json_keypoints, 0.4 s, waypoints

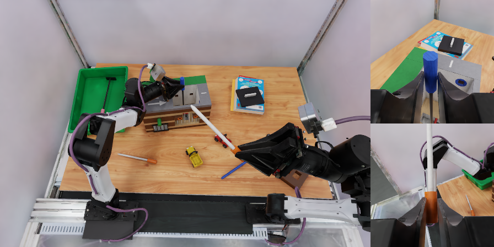R 44 -100 495, 25 96 16, 94 -20 -29, 16. L 447 52 230, 49 -86 10, -87 -49 4, 15. Camera -164 19 960, 51 1 -86, 2 -100 0
{"right": {"points": [13.3, -214.6, 475.9, 26.8, -96.4, 499.9, 60.5, -103.6, 489.4]}, "left": {"points": [388.2, 155.7, 218.0, 432.0, 43.4, 231.1, 462.8, 60.8, 229.7]}}

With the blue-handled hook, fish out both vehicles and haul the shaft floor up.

{"right": {"points": [13.4, -214.8, 476.1, 34.2, -98.1, 497.6, 52.9, -102.1, 491.8]}, "left": {"points": [387.4, 151.6, 278.5, 438.3, 43.7, 294.7, 455.7, 53.6, 294.4]}}
